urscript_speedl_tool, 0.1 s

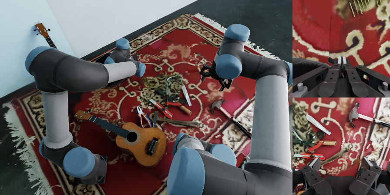R 309 650 474, 1 100 -4, 77 -3 -64, 85. L -146 912 751, 0 100 0, 16 0 -99, 2. Camera 968, -2 85 53, 100 2 0

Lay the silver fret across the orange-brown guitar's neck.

speedl(in_tool([0.000, 0.000, 0.000, 0.00, 0.00, 0.00]), a=5) # right
rq_move(0) # right
speedl(in_tool([-0.193, 0.208, -0.084, 0.00, 0.00, -0.82]), a=5) # left
rq_move(255) # left
